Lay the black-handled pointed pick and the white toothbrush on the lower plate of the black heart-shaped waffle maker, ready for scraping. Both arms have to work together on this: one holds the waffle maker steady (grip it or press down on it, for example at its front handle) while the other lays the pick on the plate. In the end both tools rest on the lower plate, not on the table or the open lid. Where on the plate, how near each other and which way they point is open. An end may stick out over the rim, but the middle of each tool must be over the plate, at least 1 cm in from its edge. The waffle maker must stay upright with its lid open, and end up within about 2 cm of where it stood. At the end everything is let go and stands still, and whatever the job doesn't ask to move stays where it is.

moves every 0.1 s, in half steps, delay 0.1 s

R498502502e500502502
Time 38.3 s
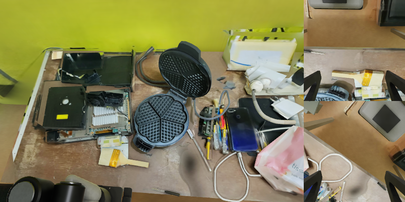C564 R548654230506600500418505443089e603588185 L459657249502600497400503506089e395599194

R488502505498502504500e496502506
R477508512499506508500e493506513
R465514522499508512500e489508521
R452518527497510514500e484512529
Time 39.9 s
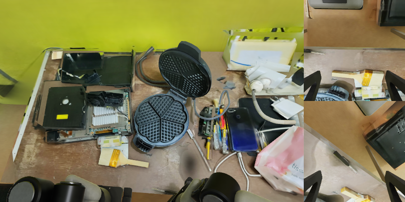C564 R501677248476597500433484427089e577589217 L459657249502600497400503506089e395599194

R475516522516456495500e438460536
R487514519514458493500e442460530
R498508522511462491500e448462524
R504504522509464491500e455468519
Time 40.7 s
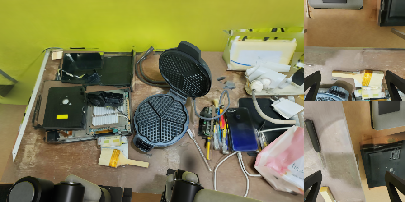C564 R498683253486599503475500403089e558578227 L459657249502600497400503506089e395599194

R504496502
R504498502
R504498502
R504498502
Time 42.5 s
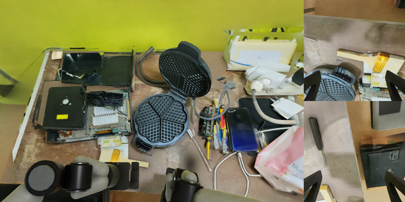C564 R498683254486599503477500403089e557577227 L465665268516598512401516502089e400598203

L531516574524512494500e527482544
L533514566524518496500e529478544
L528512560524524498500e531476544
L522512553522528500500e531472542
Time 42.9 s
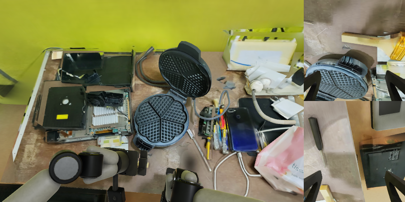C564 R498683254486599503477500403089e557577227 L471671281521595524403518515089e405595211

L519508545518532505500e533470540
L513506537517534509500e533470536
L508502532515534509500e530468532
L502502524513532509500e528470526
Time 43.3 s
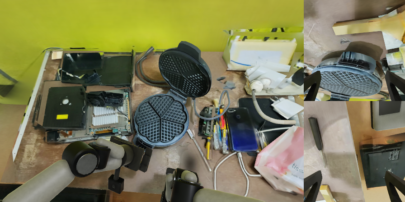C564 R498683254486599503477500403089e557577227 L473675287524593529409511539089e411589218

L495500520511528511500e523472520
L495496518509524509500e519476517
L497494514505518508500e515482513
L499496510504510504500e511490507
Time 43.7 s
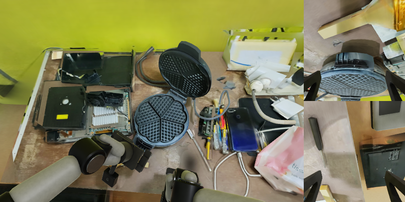C564 R498683254486599503477500403089e557577227 L472676290523593530417502556089e416584222

L502496506502506502500e504496504
hold
hold
hold
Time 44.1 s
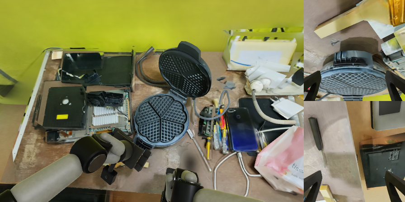C564 R498683254486599503477500403089e557577227 L472676290522593530419500559089e417583223

hold
R509502507500504502460 L500504500
R517502515500508504460 L502506502
R525502520502510504463 L502506502
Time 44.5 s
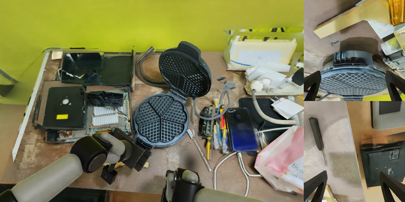C564 R499683255485599504476500403064e558576227 L472676291522593530419500559089e417584223

R527504520502512504483e504484496 L502506502
R517502517502508504500e496482500 L502506500
R519500519502508502500 L502508500
R511498521502510506500 L504508502
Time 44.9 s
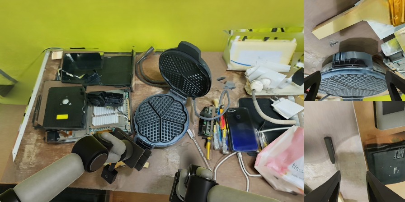C564 R505684258484598506471501404036e560574226 L472677291522593530419500559089e417584223

R518502523500512506500 L504508502
R526504522500512506500 L504506504
R519504517500510506500e504494498 L504506504
R515510511500510506500e500498498 L502508504
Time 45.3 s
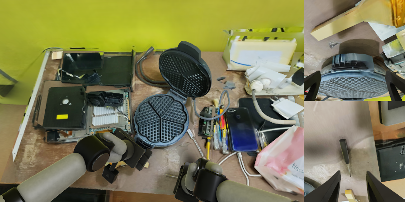C564 R509684263480598509465501406036e562574225 L472678291522593530419500559089e418585224

R515516507500510504500 L504510504
R507512510500508506500 L504510504
R509512511500508504500 L506508504
R506516506500506502500 L506508506
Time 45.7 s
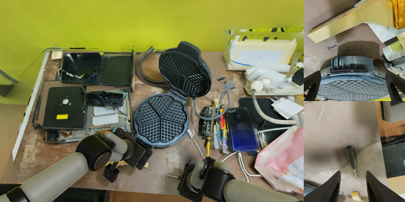C564 R511686265478597511460501408036e563574225 L472680292521593530419500559089e419586224

R500516502 L504508506
R496516502 L504508506
R498512502 L504508504
R494510500 L506508504
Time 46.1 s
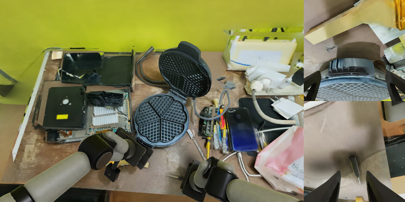C564 R513689265477597511458500409036e563577225 L473682293521593530419500559089e420588225

R492510501 L506510504
R494512500 L506510506
R494508500e486500505 L504508504
R494506498e486498505 L504506504
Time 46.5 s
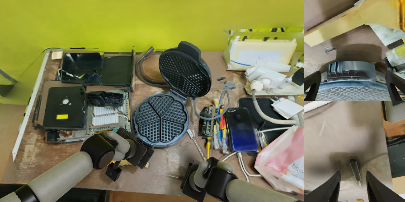C564 R513691266477597511458501409036e563578225 L473684293521593529419500559089e421589225

R494506496 L504506504
R494502504 L504506504
R494504502 L506506504
R492502501 L504504504
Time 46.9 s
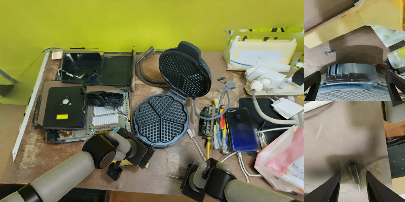C564 R513692265477597511459501409036e561578225 L473685293521593529419500559089e422590226

R492502501 L504504504
R494504500 L504506504
R496504500 L504506504
R494504500 L504504504
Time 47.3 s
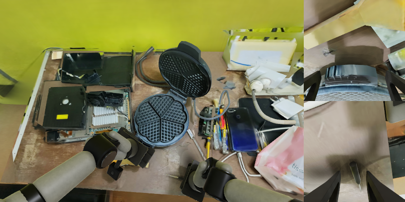C564 R513692266477597511459501409036e561578225 L474686294521593530419500559089e422590226

R494504498 L504506504
R494506498 L504506504
R494504498 L504506502
R494504498 L504504502
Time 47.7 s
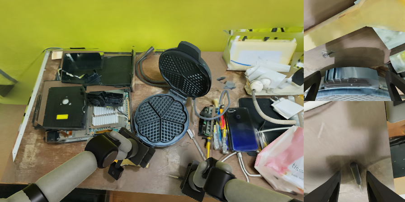C564 R513692266477597511458501409036e561578226 L474687294521593529419500559089e423591226

R494504498 L504504504
R494504498 L504502504
R496502500 L504500502
L502500502
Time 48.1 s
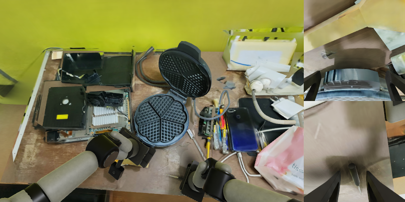C564 R513693265477597511458501409036e561579226 L474687294521593529419500559089e424592226

hold
hold
hold
hold
R500500500500502500464 L500500500500500500468
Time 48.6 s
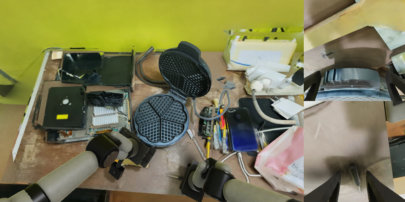C564 R513693266477597511458501409036e561579226 L474687295522593530419500559089e424592226

R500500500500502500464 L500500500500500500468
R498500498500500500480 L500500502500500500483
R500502498500500500493 L498500502500500500484
R500500498500500500494 L498500502500500500484
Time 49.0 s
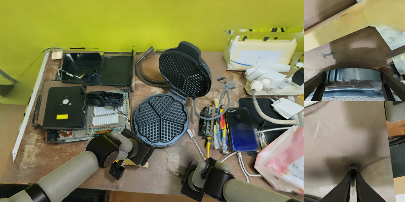C564 R512693266477597511458500409007e561579226 L475687294522593529419500559074e424592226

R500500498500500500494 L498500502500500500484
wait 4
R502488502
R502476502
R500468500
R506466504
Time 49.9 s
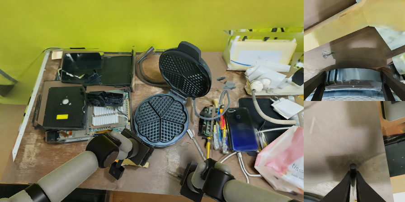C564 R511691265476596511458500409007e561578225 L474687294522593529420501559074e424592226

R506480502
R506480502
R504474498
R502468502
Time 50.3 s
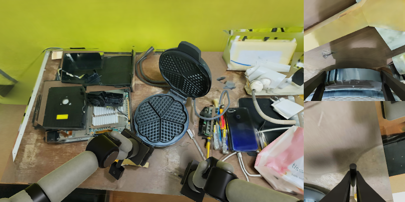C564 R512686265476597511458500409007e562574225 L474687294522593529420501559074e424592226

R504466504
R504466502
R502474500
R502486500
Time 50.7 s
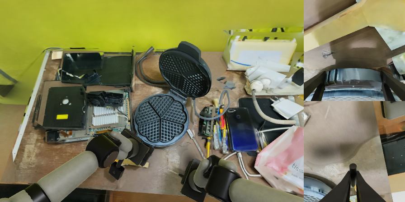C564 R512680265477597512458501409007e563569224 L474687294522593529420501559074e424592226

R502496498
hold
hold
hold
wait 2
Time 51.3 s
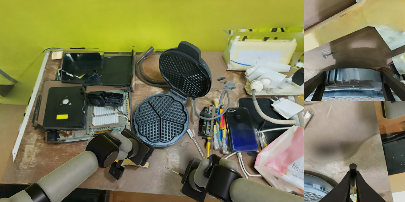C564 R512679265477597512458501409007e563568224 L474687294522593529420501559074e424592226

hold
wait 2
R494498506500504502494e498502502
R484496527500516506494e494510504
R470494554505532510494e491520509
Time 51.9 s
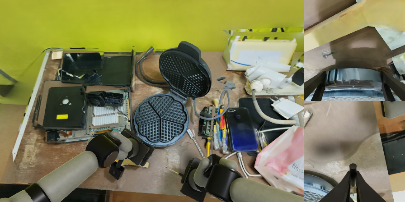C564 R511678266476596512456499410007e563569224 L474687294522593529420501559074e424592226

R463496579507544514494e485528513
R455500579501554518494e481538515
R458498585497562520494e479542515
R463498581491566521494e477544516
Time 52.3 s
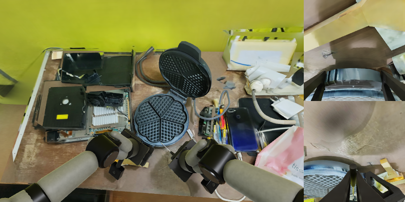C564 R503675283470593523428494431007e561573226 L474687294522593529420501559074e424592226

R473506570485568521494e477544514
R480512556479564519494e477544512
R485516537477556518494e481540509
R488516525477548518494e482534505
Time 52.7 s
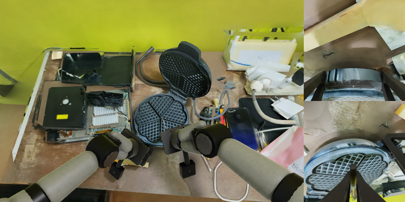C564 R498674298468590528407476473007e556581229 L474687294522593529420501559074e424592226

R493518513481536513494e486526505
R498516506486522507494e490518503
R498512500494508500494e494510500
R500508498
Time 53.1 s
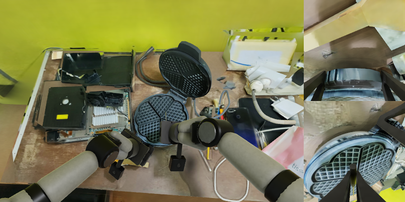C564 R496675301466590526406465497007e554585230 L474687294522593529420501559074e424592226

R500508496
R502508498
R502508498
R502508498
R502506498
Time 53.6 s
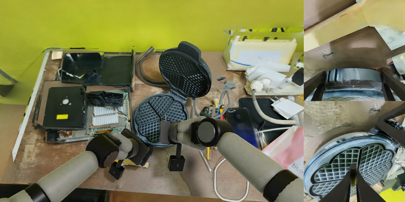C564 R496675301466591525406466497007e554585230 L474687294522593529420501559074e424592226

hold
hold
hold
R500504500
R500508500
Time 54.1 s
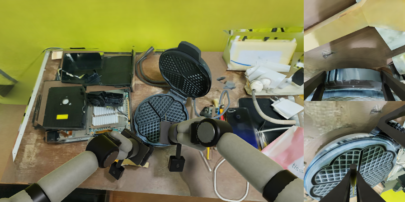C564 R496676301467591525406466497007e554586230 L474687294522593529420501559074e424592226

R500508500
R500508500
R500506502
R498504502
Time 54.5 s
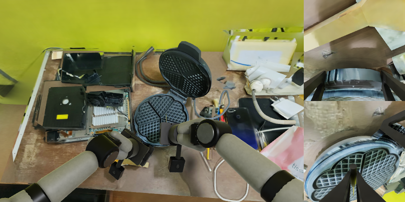C564 R497678301467591525406467498007e553587230 L474687294522593529420501559074e424592226

R496502502
R496504502
R496504502
R496504502
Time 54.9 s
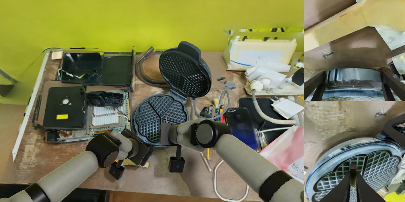C564 R497679301468591525406467498007e553587230 L474687294522593529420501559074e424592226

R496502502
R496502502
R496502502
R496502502
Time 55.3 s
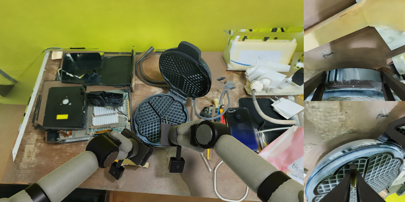C564 R497680301468591525406467498007e552588230 L474687294522593529420501559074e424592226

R496500502
R496500502
R496500502
R496500502
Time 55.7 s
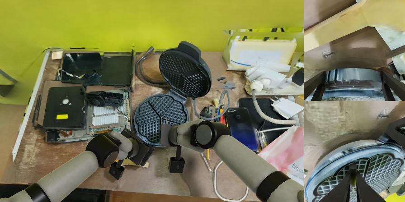C564 R497681301468591525406467498007e552588230 L474687294522593529420501559074e424592226

hold
hold
hold
R498500500500500502518
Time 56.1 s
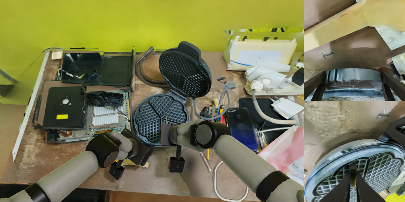C564 R497681301467591525406467498007e552588230 L474687294522593529420501559074e424592226

R498500500500500502518
R500502500500500500514
R506504500
R508504499
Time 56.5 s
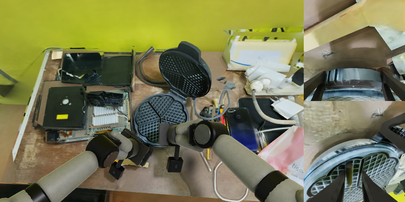C564 R495680301465591525406465497023e552588230 L474687294522593529420501559074e424592226

R508504499
R504502500
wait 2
R504490500
R502478500
R506470504
R500474504
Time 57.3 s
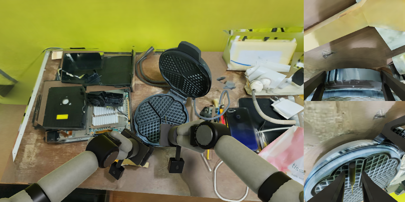C564 R496680300466591525406466498023e553588230 L474687294522593529420501559074e424592226

R496468504
R494466500
R496460502
R496460502
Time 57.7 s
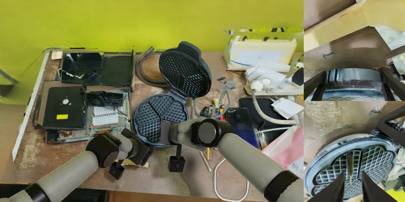C564 R497675301467591525406466499023e555585229 L474687294522593529420501559074e424592226

R496462500
R496476498
R496486498
R496494496
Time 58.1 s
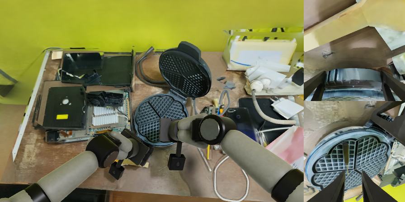C564 R497670301467591526406466498023e556582229 L474687294522593529420501559074e424592226

R496494496
R496492496
R496494498
R498496500
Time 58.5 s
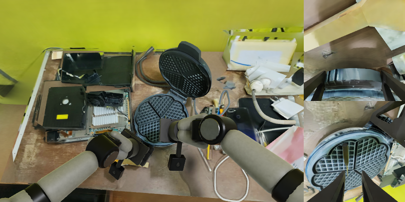C564 R496670301467591525406466498023e557582229 L474687294522593529420501559074e424592226

hold
hold
R514508493504494494500e504496498
R554532474509478479500e516488493
R605554455513460463500e529478486
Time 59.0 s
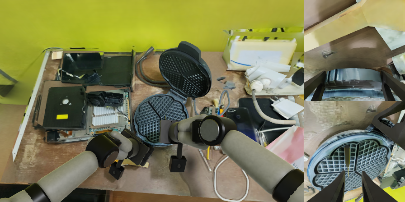C564 R498671299469592524405470493023e557581229 L474687294522593529420501559074e424592226

R640560444511454457500e537472479
R636546444507456461500e535472480
R590522464504470476500e523478486
R533502490502488494500e510490493
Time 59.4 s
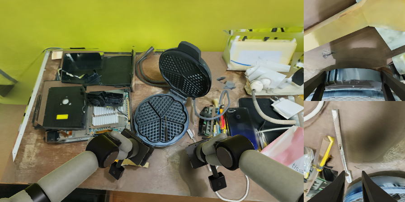C564 R524684286490597523407499464023e563577226 L474687294522593529420501559074e424592226

R498492504
R490494507
R492496505
R494498504
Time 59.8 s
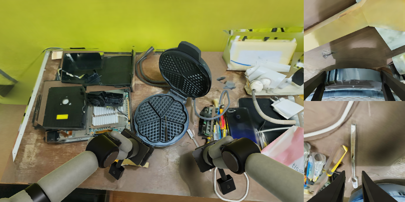C564 R528684285491597523408501461023e564576225 L474687294522593529420501559074e424592226

R494496504
R494498504
R496500502
hold
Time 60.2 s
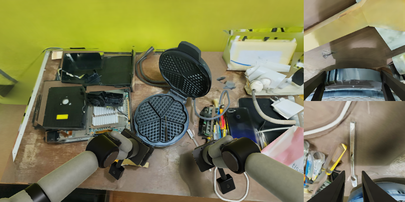C564 R527683286490597523408500461023e564576225 L474687294522593529420501559074e424592226

hold
hold
R497506510 L500500502502500500516
R493514519 L500500502500500500516
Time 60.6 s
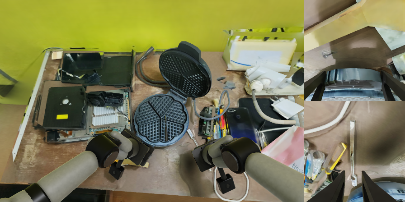C564 R527683286490597524408500460023e564576225 L475687295522593529420501559075e424592226

R491518521 L500500500500500500513
R492520507
R494524502 L500496498
R496528504 L498492496
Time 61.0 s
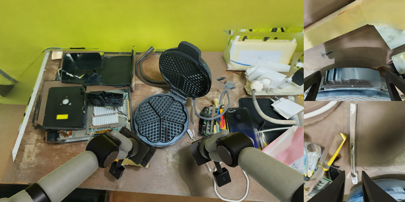C564 R525685291489596525408500460023e560579227 L475687295522593530419500559089e424592226

R498526498 L500492496
R497520492 L493486492
R500514496 L489476491
R502514498 L485468493
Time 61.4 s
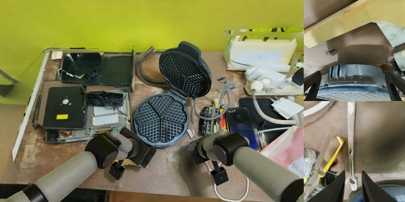C564 R524689292489596524408500460023e558582228 L475685294524592530420501560089e422591226

R502512496 L486478495
R500510494 L483482493
R500508496 L481480489
R502508498 L477476490
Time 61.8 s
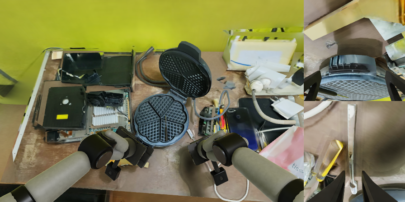C564 R524690291489597524408500460023e557583228 L473681293524592530420501560089e420587224

R502508498 L473476492
R502508498 L475478490
R500508498 L477480490
R500506498 L475480490
